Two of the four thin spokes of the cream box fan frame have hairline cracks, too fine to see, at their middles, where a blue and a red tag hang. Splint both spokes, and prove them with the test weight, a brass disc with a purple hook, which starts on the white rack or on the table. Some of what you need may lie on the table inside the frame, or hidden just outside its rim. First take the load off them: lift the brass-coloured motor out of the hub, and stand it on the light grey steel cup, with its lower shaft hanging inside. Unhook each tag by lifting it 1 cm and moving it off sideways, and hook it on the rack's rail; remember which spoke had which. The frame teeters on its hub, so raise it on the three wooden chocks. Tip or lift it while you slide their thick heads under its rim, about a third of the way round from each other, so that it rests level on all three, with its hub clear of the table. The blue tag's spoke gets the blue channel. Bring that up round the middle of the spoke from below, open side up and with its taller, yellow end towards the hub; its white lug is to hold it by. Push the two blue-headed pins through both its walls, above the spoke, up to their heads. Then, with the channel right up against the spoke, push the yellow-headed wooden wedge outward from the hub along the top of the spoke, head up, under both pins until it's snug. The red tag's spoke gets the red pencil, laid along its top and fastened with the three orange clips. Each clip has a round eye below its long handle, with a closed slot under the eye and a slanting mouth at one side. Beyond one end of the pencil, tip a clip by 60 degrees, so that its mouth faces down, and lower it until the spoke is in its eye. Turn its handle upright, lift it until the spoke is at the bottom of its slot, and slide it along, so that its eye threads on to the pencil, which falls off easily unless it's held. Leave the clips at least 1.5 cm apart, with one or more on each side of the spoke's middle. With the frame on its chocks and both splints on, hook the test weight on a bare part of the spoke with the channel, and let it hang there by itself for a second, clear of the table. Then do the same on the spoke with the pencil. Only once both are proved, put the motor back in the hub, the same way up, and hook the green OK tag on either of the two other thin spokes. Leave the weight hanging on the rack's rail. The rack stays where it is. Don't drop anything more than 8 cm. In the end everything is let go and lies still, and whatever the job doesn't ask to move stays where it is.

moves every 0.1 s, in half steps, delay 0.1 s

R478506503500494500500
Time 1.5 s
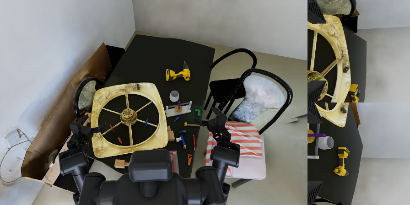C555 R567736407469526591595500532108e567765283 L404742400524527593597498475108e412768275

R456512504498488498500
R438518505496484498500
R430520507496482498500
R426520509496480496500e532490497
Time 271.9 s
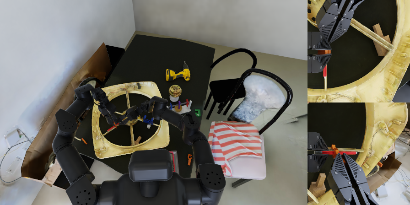C555 R430775401427567488443450566006e541717353 L425769397519596478424500435008e391689342

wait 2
L500502500498498500523
L500502500498498500523
L500502500500500500519
L500500500500500500508
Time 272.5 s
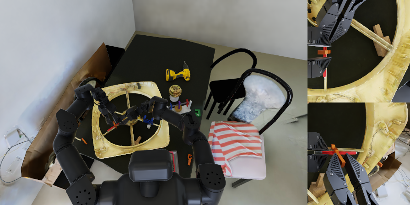C555 R430775401427567488443450566006e541717353 L425769397519596477424500435028e392690342

hold
hold
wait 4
L496488502
L494474506
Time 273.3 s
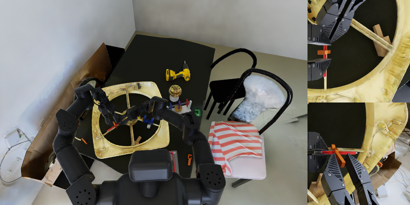C555 R430775401427567488443450566006e541717353 L424769396519595477424499435029e391689341

L476460503
L458452498504500502500
L439470487504496502500
L435490475504498502500
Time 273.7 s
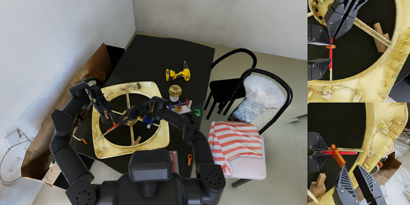C555 R430775401427567488443450566006e541717353 L417761396519596479425500434029e388687339

L431502469502498504500
L461498482
L461498482502498500500
L445500474502498502500
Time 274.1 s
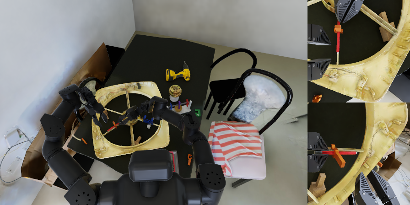C555 R430775401427567488443450566006e541717353 L407761391517596480425499434029e380686333

L429502469504496502500
L459500480
L461500480502500502500
L447502476502500504500
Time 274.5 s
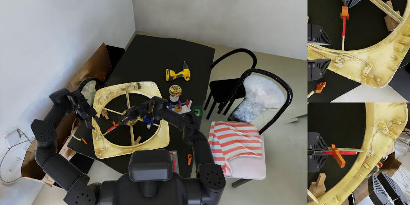C555 R430775401427567488443450566006e541717353 L396761387516597482426500433029e375686327

L431504469
L457502480
L457506482502496502500
L445512476504498504500
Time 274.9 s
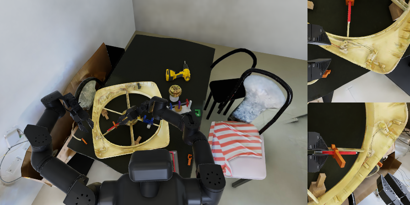C555 R430775401427567488443450566006e541717353 L386762382515597483427499432029e371686322

L437514471504496502500
L463510482
L472516489
L474524489502500502500
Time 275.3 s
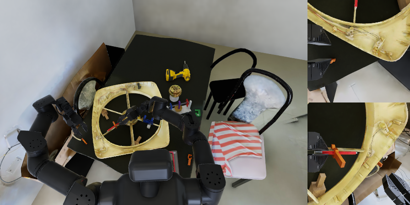C555 R430775401427567488443450566006e541717353 L376764378514598486428500430029e368688318

L475526487
L482520489
L484516491
L486514493500498502500
